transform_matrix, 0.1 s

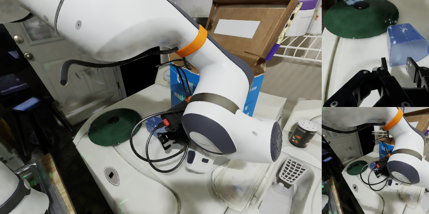R 463 -159 62, 1 86 -51, 100 -1 0, 36. Camera 200 -465 454, 53 63 -57, 73 -68 -7
matrix: 0.009 1.000 0.007 0.463 0.510 -0.011 0.860 -0.159 0.860 -0.004 -0.510 0.062; gripper: 0.036

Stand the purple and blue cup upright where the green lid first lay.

matrix: 0.010 1.000 0.013 0.464 0.531 -0.016 0.847 -0.139 0.847 -0.002 -0.531 0.045
